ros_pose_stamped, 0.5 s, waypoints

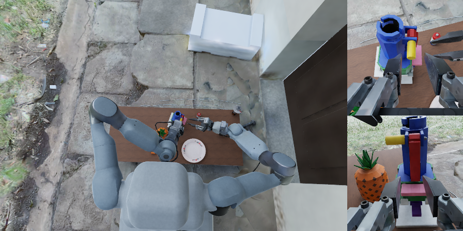R 426 -128 326, 26 94 -24, 96 -27 -1, 30. L 396 -62 393, 68 -22 -70, -29 -96 2, 28. Camera 70 -38 1529, 31 1 -95, 3 -100 0
right_pose: {position: {x: 0.4259, y: -0.1277, z: 0.3255}, orientation: {x: -0.630, y: -0.474, z: -0.487, w: 0.377}}
right_gripper: {position: 0.0295}
left_pose: {position: {x: 0.3961, y: -0.0618, z: 0.3927}, orientation: {x: 0.912, y: -0.128, z: 0.384, w: 0.066}}
left_gripper: {position: 0.0281}

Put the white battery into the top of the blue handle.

right_pose: {position: {x: 0.4312, y: -0.1302, z: 0.3274}, orientation: {x: -0.632, y: -0.470, z: -0.492, w: 0.372}}
right_gripper: {position: 0.0299}
left_pose: {position: {x: 0.3946, y: -0.0615, z: 0.3924}, orientation: {x: 0.913, y: -0.129, z: 0.382, w: 0.067}}
left_gripper: {position: 0.0285}
